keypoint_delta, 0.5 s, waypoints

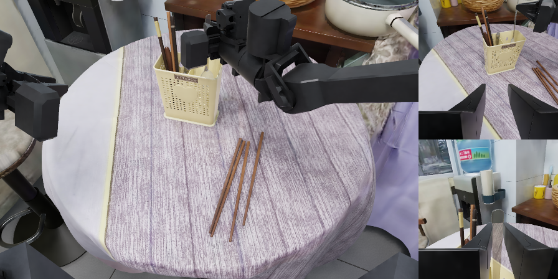R 3 302 536, -49 5 87, 87 10 48, 9. L -229 283 334, 46 50 73, 84 0 -54, 24. Camera 550, 0 77 64, 100 -1 0

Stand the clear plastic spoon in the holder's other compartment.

R497562494488499494511501507 L500500500504500498496500503
